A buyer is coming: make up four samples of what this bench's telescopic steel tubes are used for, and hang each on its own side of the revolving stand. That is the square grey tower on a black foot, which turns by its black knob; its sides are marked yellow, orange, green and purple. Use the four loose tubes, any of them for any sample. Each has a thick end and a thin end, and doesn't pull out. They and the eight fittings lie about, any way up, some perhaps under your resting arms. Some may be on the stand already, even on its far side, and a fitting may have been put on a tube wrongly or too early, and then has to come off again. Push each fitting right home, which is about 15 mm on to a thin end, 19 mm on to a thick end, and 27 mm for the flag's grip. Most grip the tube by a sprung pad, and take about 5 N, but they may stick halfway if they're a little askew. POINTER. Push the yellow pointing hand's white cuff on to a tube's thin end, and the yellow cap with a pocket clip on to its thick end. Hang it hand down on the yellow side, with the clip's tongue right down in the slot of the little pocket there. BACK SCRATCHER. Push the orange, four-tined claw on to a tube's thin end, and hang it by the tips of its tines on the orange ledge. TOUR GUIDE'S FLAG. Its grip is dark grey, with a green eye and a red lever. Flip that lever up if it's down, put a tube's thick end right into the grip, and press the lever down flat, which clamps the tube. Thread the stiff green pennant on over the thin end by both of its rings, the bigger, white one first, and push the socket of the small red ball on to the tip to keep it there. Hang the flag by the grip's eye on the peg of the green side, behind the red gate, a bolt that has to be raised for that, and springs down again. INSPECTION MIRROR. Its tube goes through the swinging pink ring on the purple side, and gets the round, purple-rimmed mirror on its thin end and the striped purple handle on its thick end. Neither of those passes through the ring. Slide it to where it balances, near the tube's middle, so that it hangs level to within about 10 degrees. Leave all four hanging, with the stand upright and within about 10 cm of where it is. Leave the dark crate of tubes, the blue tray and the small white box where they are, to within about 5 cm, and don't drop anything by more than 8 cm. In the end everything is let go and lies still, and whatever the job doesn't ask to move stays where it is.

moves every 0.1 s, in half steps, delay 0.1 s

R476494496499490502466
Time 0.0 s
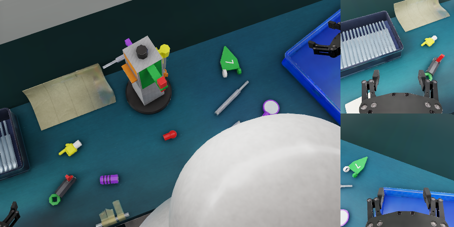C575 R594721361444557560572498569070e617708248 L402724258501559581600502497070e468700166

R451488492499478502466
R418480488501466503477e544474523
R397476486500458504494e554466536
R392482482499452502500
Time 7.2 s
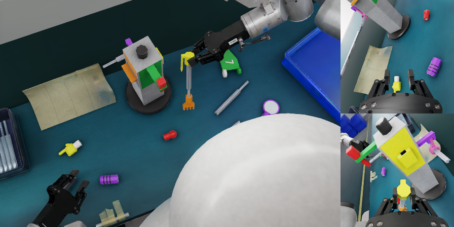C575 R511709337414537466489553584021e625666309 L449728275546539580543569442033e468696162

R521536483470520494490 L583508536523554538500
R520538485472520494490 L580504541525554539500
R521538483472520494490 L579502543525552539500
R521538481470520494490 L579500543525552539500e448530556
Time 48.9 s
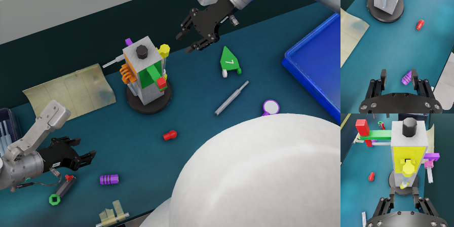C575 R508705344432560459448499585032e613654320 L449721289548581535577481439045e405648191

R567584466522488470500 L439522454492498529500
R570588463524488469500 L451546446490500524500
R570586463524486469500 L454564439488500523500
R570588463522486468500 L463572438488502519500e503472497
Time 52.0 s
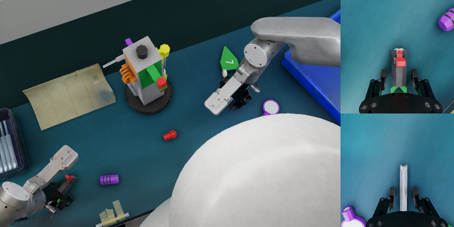C575 R540757327481597482429499571032e619657316 L429757268515597518580499439045e405649191

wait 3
R501504498
R500506500
R500506500
R500504500
R501504498
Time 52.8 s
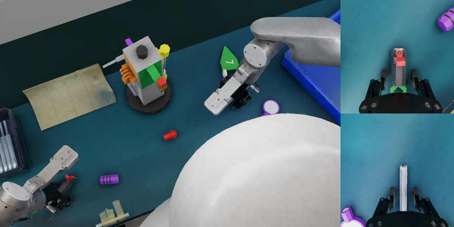C575 R540757327481596482429500570032e619657317 L429757268515597518580499439045e405649191

R501504498
R501504498
R501506498
R501504498
R501504498
R503502499501500498468 L500500500500500500460
R503498499501500498468 L500500500500500500460
R500496500498500499480 L500500500500500500468
R498496499500500500489 L500500500500500500477
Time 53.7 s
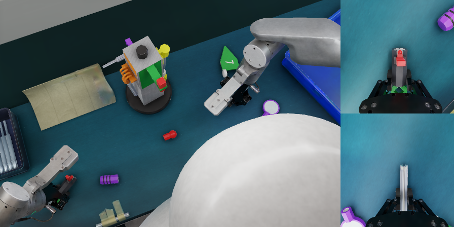C575 R540758327482597482429500570012e619657317 L429757268515597518580499439024e405649191

R497498501500500500489 L500500500500500500477
R497498501500500500489 L500500500500500500477
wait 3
R499478502 L502480501
R499458502501498503490 L504458502
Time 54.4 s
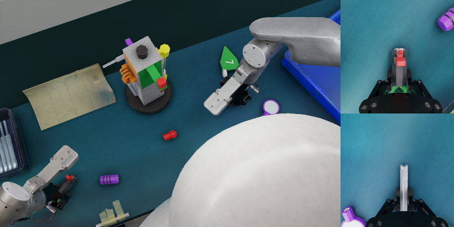C575 R540757327482597481429501570012e619657317 L429757267515597518580499440024e405649191

R491460500504490506490 L526456516503500488490
R486472498508482508490 L549466523503498477490
R476480494510472511490 L580472532504496465490
R471480492513466514490 L600472541506494457490
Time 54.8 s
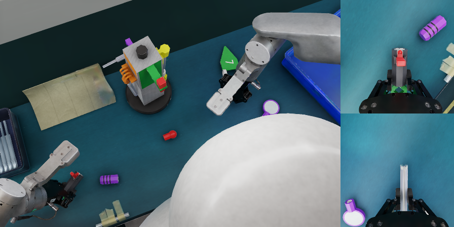C575 R538750326480596483422495563012e620654316 L438749269527595519580489441024e405648190

R470480489515464515490 L608474542505492454490
R470480489513462514490 L613476542505488454490
R470480489513460514490 L615480541503484453490
R468480488515460515490 L615486537498482454490
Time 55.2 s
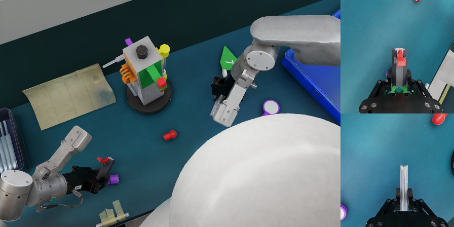C575 R531746325473595487410480538012e620653316 L461744278555580525577464447024e405655194

R469480487515462515490e503508497 L616490535498480455490
R468480488515462515490e501510498 L618492534498478455490
R469482487513460514490 L620498530497474457490e523586508
R469480487513460514490 L621500528494472458490e534596502
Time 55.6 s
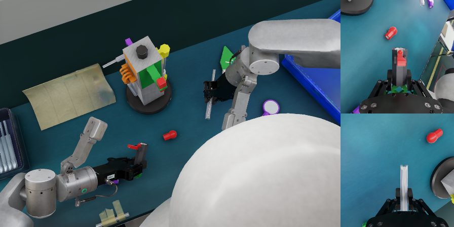C575 R525742323466594489406467508012e620653316 L484741286573559534569440459024e406667198

R465478489514462517490 L625502523492470457490
R465478489514462517490 L623504527493468460490
R470482489512464514490 L614506523494470465490
R472482490512468512490 L605508519495472467490
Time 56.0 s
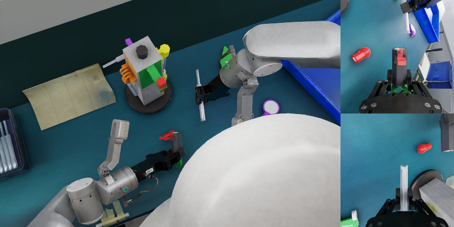C575 R518738321459590488412457478012e620653317 L508741292577540550556421476024e414685199

R480486496509476508490e497510501 L579508514495478476490e563570486
R485490494506482507490e498512499 L560506508496486483490e555552484
R493498495503492503490 L527502507498492490490
L507502503
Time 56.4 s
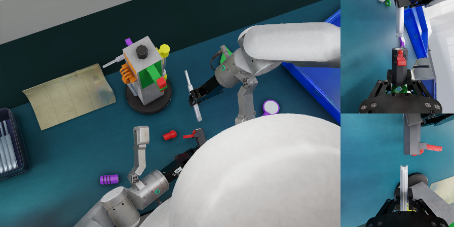C575 R514735320456589486420455462012e619654317 L523743294575530559546412486024e425698197

L497502503
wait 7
L504498506
L508498512
L505498518
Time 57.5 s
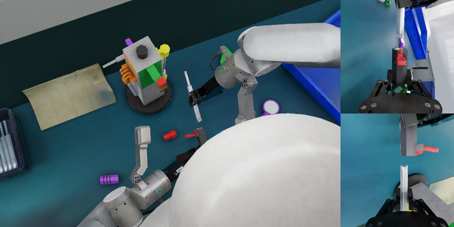C575 R514735319456589486420454461012e619654317 L524743296575529560545412486024e426699197

L501496518
L500498511
L500498504
hold
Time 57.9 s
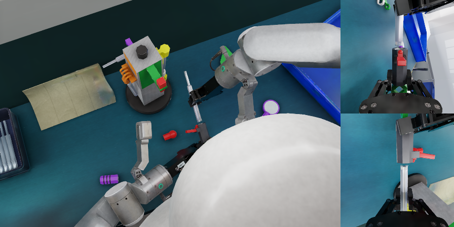C575 R514735319456589486420454461012e619654317 L524742298575529560545412486024e427700199

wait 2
L498500504498502499490
L498500506
L495500507
L498498506
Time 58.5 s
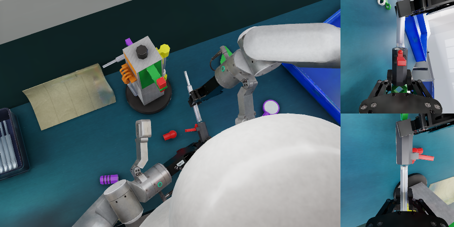C575 R514735319456589486420454461012e619654317 L524742299575530559545412487024e427700199

L498498506
L498498506
L498498506501502494490
L499496508504504486490
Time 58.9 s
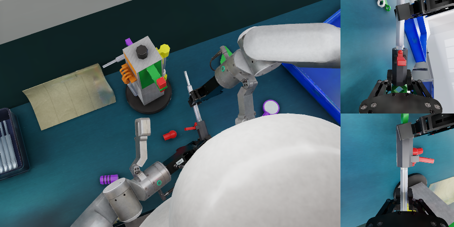C575 R514735319456589486420454461012e619654317 L523742299576529559544411487024e427701200

L498498510505504483490
L498498510505504483490
R499502497 L496498509502502494490
R501502494 L496500509498500506490
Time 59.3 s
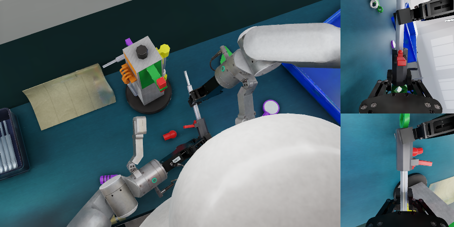C575 R514735320456589487420454461012e619654317 L523741301580518557534407483024e428702202

R501502492 L499496508499498508490
R501502487 L496496509499498508490
R501502487 L496496509499498508490
R502502486 L496496509499496508490
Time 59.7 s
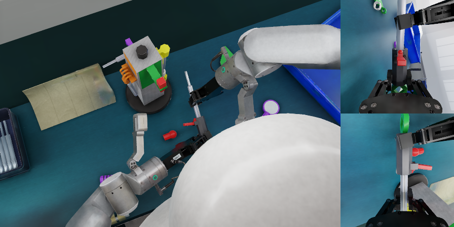C575 R514736319456589487420455461012e619654317 L523741302578524557539409485024e427702202

R502502486 L496496509499496508490
R500504485 L494496508499498508490
R502504486 L494496508499498508490
R500502489 L498496506
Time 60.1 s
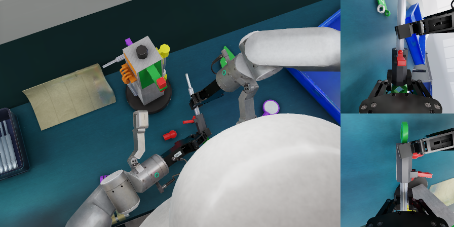C575 R515736318456589488420455461012e620654316 L522741304576529558544411487024e427702203

R500502489 L498496506
R500502491 L496496505
R500502491 L498496506
R500502489 L498496506
R500502489 L496496505
R500502491 L498496506
R500502491 L498496506
R500502491 L499498502
R500502491 L501500498500500500490
R500502491
R500502491
R500500491
R500500491
R500500491
R499500493
R499500493
R499500493
R499500493497498501540
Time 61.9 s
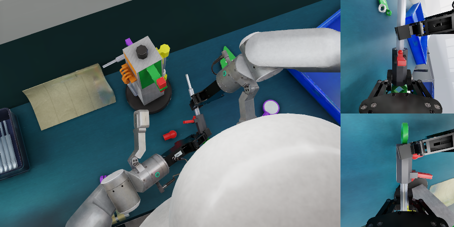C575 R515736318456589488420455461011e620654316 L522741303575531558545412488024e427701203

R499500493497498501540
R501502498500500500540
R501500503500502500530
R502500505500502500517
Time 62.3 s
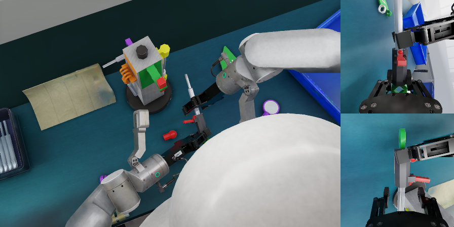C575 R515736316456589486420454461056e620654316 L522741304575530558545412487024e427701203

R502500505500500500508
R500500504
hold
hold
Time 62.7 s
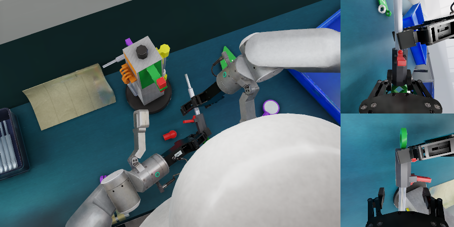C575 R515736316456589486420454462068e619654317 L522741304575530558545412487024e427701203

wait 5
R487496494502504494500
R472494488505508489500
R480498470503502493500
R498504460
R510512461
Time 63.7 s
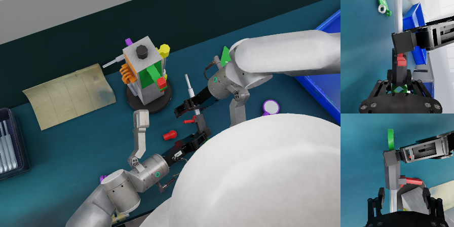C575 R511736313460591489417459463068e615655319 L522741304575530558545412487024e427701203

R514514462
R511508481506488496500
R505504498513476495500
R500498511520462493500e481502509
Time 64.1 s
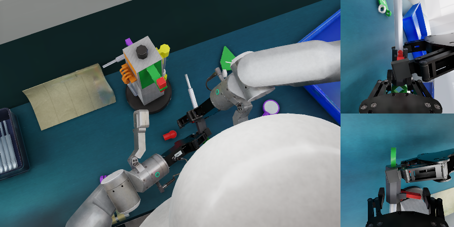C575 R513737309461592490419461457068e615655319 L522741304575530558545412487024e427701203

R501498518525454493500e478502510
R495498515519464495500
R497498512515474496500
R498496514508486497500
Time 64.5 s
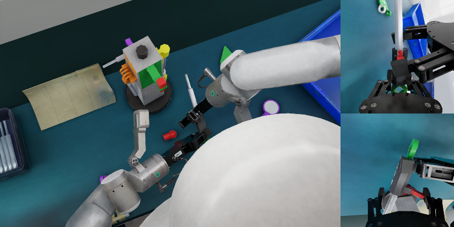C575 R513737312467594494433473431068e612655321 L522741304575530558545412487024e427701203

R501498518
R501500522500502500500
R505500524
R510502517492518503500
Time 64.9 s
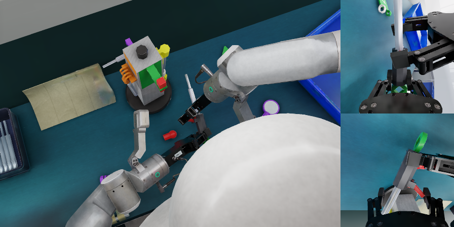C575 R512736315468595495435474428069e611654321 L522741304575530558545412488024e427701203

R512504507485530504500
R516508503479538504500
R517510501476544505500
R514510502481536503500e531522479
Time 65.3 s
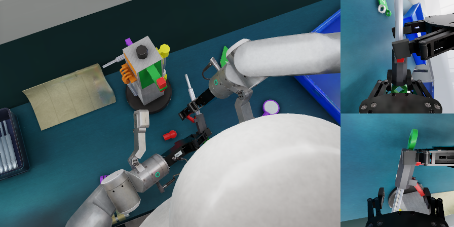C575 R514737315462592490421462452069e616655319 L522741304575530558545412487024e427701203

R513508499487526501500e522520484
R508506497493514501500
R507506499
R504504500
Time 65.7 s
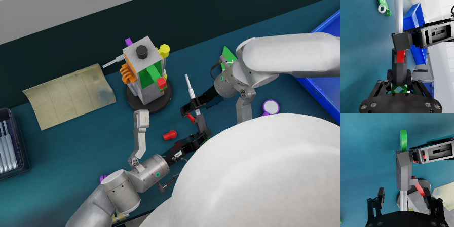C575 R515737316460591489417459463069e619658316 L522741303575530558545412487024e427701203

R504504500
R504504500
R504504500
R504504500
R504502500
R504502500
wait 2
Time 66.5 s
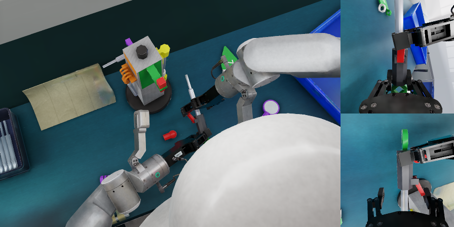C575 R516738316460591490416459464069e619658316 L522741303575531558545412488024e427701203

hold
hold
R499500497500500500460
R499500497500500500460
R496498494498498499460
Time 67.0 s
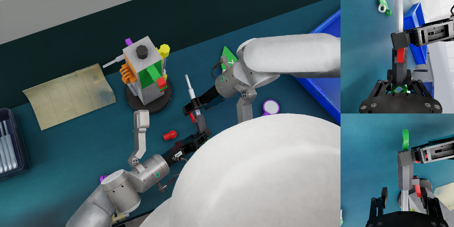C575 R516738316460591490416459464039e619658316 L522741303575531558545412488024e427701203

R494498493500498500461
R493498495501500498472
R492496492501500498476
R492496492500500500476
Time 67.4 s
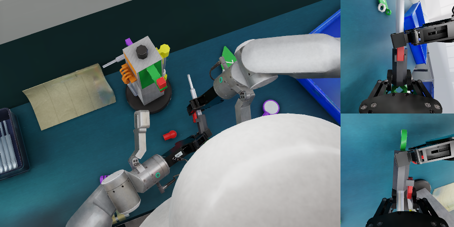C575 R515738315461591490416460464024e618658317 L523741303576531558545412488024e427701203

R492496492499498502476
R494496493
R494496493
R494496493
R495496491
R495496491
R494496493
R494496493497498501524
R495496491497498501524
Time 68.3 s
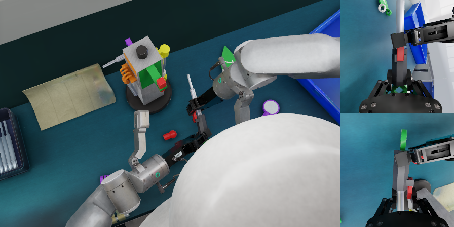C575 R515738315461591490416460464025e618658317 L522741303575531558545412488024e427701203

R494496493499500502520
R496498500501500503505 L504504495
L504504495
L504502495
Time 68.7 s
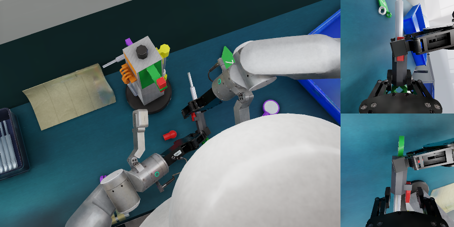C575 R514737314460591489417459463047e618658317 L522741304575530559545412487024e427701203

L502502496
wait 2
R509478504
R519456506
R526450516503502499500
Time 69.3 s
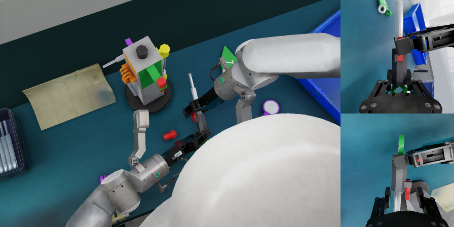C575 R516735314460591489416459464047e619657316 L522741304575530558545412487024e427701203

R529456523
R538484543505506493500
R547506562508510491500
R556526581508516486500
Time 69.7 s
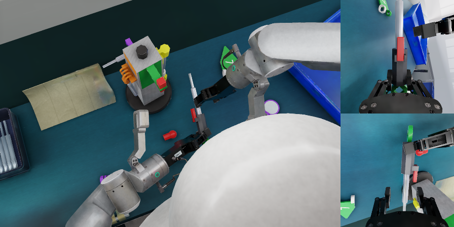C575 R523729320463593492414463466047e624653313 L522741304575530558545412487024e427701203

R563536592509522480500e505512493
R559544595511522479500e492518503
R550548591511520479500
R543548582512516477500
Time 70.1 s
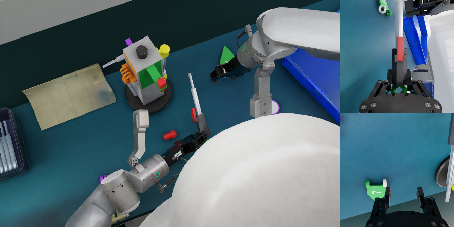C575 R535737339476597504405477477047e625655313 L522741304575530558545412487024e427701203

R536548572513510480500
R526538550511506485500
R520530535507504488500
R508516517505500493500
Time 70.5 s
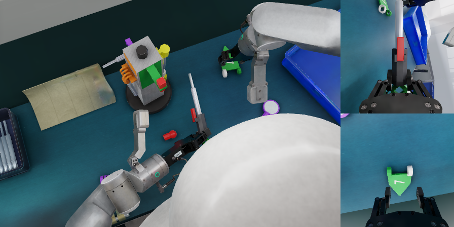C575 R542745353489598513402492483047e620657315 L522741304575530558545412487024e427701203

R503506503
hold
hold
R495520502504500500522
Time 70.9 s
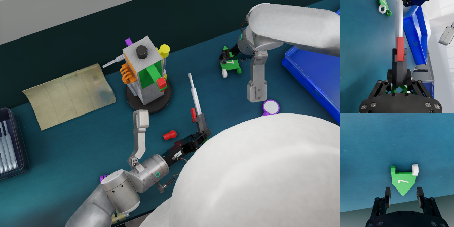C575 R543747354491598515402494483047e619658316 L522741304575530558545412487024e427701203

R491540507508500501522
R492548503504500502514
R497544503
R499524502
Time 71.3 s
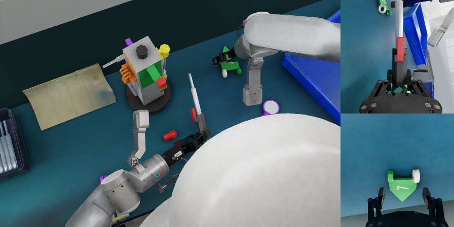C575 R542755356490598519402493483068e618660317 L522741304575530558545412487024e427701203

R498508499
R498502499
R498500499
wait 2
R500500500500500500460
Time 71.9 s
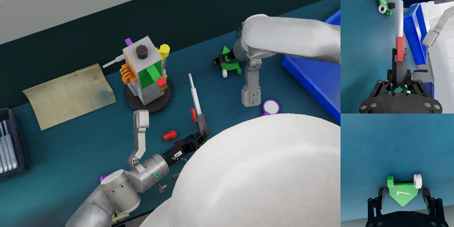C575 R542756356490598519402493483068e617661317 L522741304575530558545412487024e427701203

R500500500500500500460
R500500500500500500460
R500500500500500500460
R500500500500500500460
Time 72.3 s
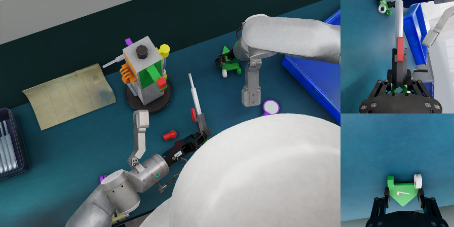C575 R542756356490598519402493483049e617661317 L522741304575530558545412487024e427701203

R500500500500500500460
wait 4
R499478497
R498458495498500499490 L497498501502502501490
R491458481486506503490 L487496501514510508490
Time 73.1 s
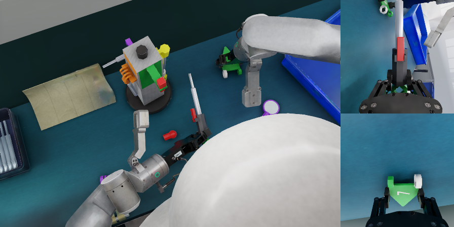C575 R542754355491598518402494483049e617660317 L522741303576530558545412487024e426701203

R485470465476512505490 L474494504525518517490
R480476446466516507490 L459494509537526525490
R474476428459520509490 L450492511545530528490
R474476424455522509490 L444492513546532529490
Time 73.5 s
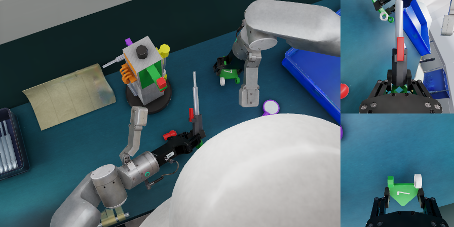C575 R539748344488599497401488495049e617659317 L517740303581529552552424461024e422698205

R473478421455522509490 L443490515548532530490
R474480419453520508490e493494506 L443490517550532530490e479478519
R473480416453520508490e493494506 L443488515550532530490e484482517
R473478421456522507490 L443486517548532530490
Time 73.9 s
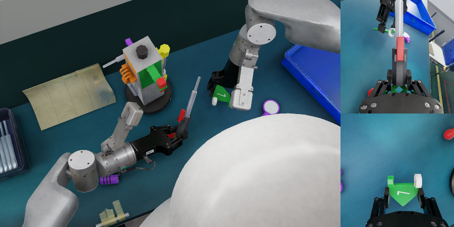C575 R533743325478591465403483516049e616659318 L507739304586530540550456426024e417692210

R472480418454522506490 L443486515548532530490
R473484416452522505490 L445486516550532530490
R470482417453522508490 L446488514550534530490
R467482416453522508490 L445486516549534528490
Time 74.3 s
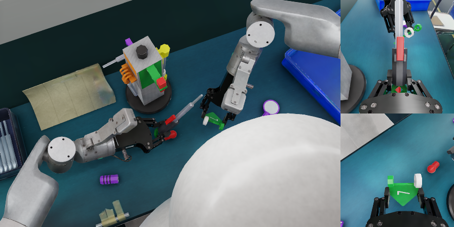C575 R526738308466573440408487537049e616661317 L496737305588537530534496406024e413688214

R468482417451522507490e501518494 L445486516549532528490e494492513
R466482418451520507490e499522493 L446486514550532530490e496494509
R465482420453520508490 L448484515551532529490
R462482421451520507490 L448484515549534528490
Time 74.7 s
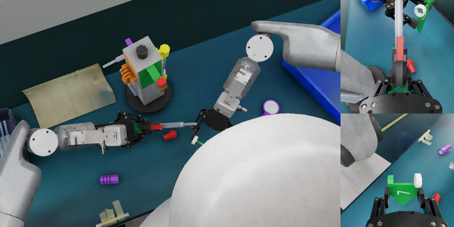C575 R518733291451546426416498554049e617666315 L485736306586547522505535406024e412686217

R463482419451520507490 L446486514548534530490
R463484430456520507490 L450484515545530526490
R466486437457516508490 L455484513542526523490
R472490453467512505490 L467486512532520516490
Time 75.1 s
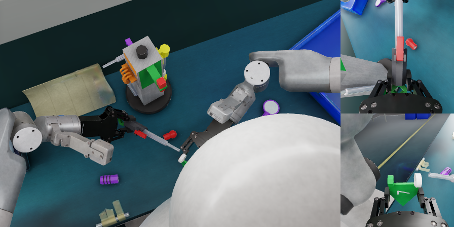C575 R509728275437514424425514565049e616675312 L474734308579558520471564429024e410683218

R480496465477510503490 L477488508521514511490
R492496483488506502490 L488492508513506506490
R499500493 L496492505
L501494503
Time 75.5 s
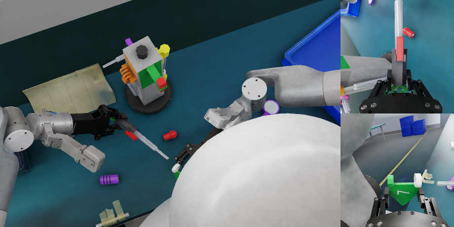C575 R507728271434506425428520566049e615679311 L471733309577560521464568437024e410682218

L502496501
L504496502
L504496502
L502496501
hold
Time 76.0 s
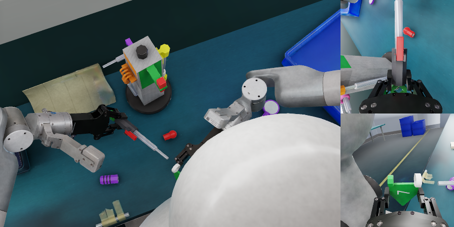C575 R507728271433505426428520566049e615679311 L471733309577560521464569437024e410682218

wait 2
R493504512498498499490
R486506522
R479508528499496497490
R477508527
R474506526
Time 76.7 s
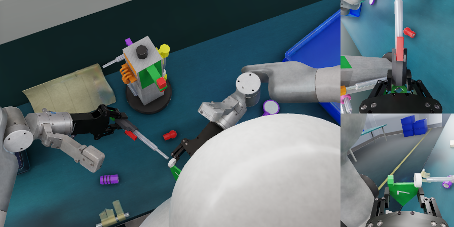C575 R504729275435505424427523564049e611680312 L471733309578560521464569437024e410682218

R474506524
R473506523
R473506521
R484502513
